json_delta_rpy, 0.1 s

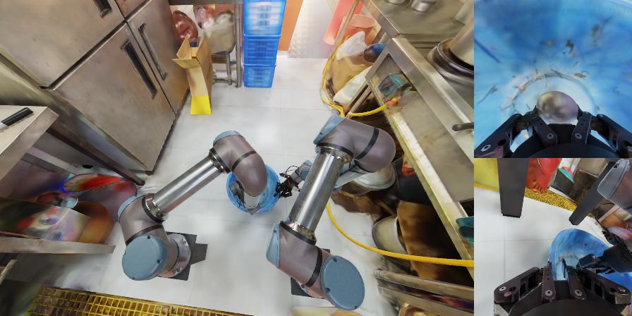R 381 -217 137, -51 57 -64, 38 82 43, 24. L 420 -28 51, -3 1 -100, 47 88 -1, 77. Camera 57 -10 1208, 49 8 -87, 10 -99 -4

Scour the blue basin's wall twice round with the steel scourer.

{"right": {"grip": 0.00}, "left": {"position": {"x": 0.6, "y": -0.3, "z": -0.7}, "rotation": {"roll": -0.1, "pitch": -0.2, "yaw": -0.1}, "grip": 0.46}}
